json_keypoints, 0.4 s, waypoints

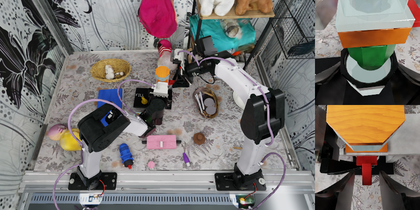R 390 -43 182, 7 85 -52, 100 -8 -1, 36. L 399 10 97, 98 -16 -6, -16 -99 -1, 56. Camera -117 6 852, 50 3 -86, 1 -100 -3
{"right": {"points": [381.8, -145.2, 244.0, 362.2, -40.5, 182.1, 417.6, -45.1, 181.8]}, "left": {"points": [281.0, 29.2, 104.2, 393.0, -27.9, 96.6, 405.4, 47.4, 97.1]}}

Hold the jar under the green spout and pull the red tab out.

{"right": {"points": [381.7, -145.2, 243.9, 362.6, -40.5, 182.1, 417.2, -45.0, 181.8]}, "left": {"points": [280.9, 29.1, 110.6, 396.3, -7.8, 104.6, 402.0, 27.1, 104.6]}}
